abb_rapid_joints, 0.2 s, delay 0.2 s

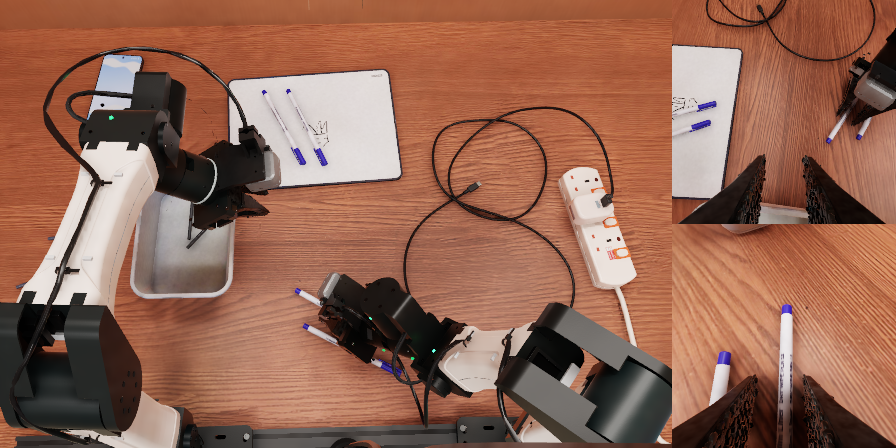R joints 51 95 18 35 -8 -6, 200 28 13, 37 66 -65, 87 -49 -1, 28. L joints -4 98 80 -67 39 80, 319 121 178, 3 -64 -77, -100 -7 2, 24. Camera 7 24 905, 35 -1 -93, -3 -100 0
T_ROB_R: MoveAbsJ [51.3,95.3,18.4,34.8,-8.4,-6.4], vmax, fine, tool0;
T_ROB_R: g_MoveTo 27.9;
T_ROB_L: MoveAbsJ [-3.9,97.6,79.8,-66.8,39.2,80.2], vmax, fine, tool0;
T_ROB_L: g_MoveTo 23.5;

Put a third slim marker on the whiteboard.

T_ROB_R: MoveAbsJ [51.3,95.5,18.7,34.3,-7.6,-6.0], vmax, fine, tool0;
T_ROB_R: g_MoveTo 22.1;
T_ROB_L: g_MoveTo 24.1;
